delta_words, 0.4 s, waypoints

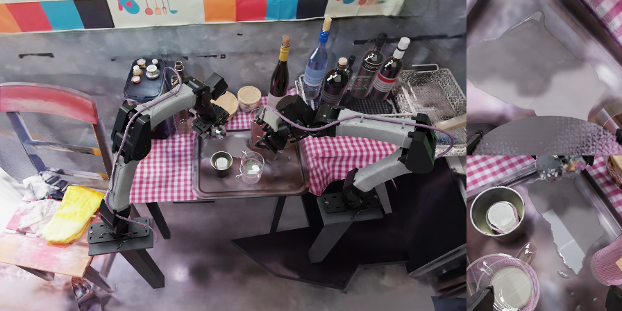R 94 872 646, -65 71 29, 41 1 91, 63. L -68 959 742, 20 97 10, 68 -22 70, 74. Camera 1081, 0 84 55, 100 0 0

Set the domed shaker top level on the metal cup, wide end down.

R left 65 up 5 away 5 tipaway 4 ccw 3 tipleft 9 close 1 L left 10 up 18 near 36 tipnear 10 ccw 11 tipright 5 close 41
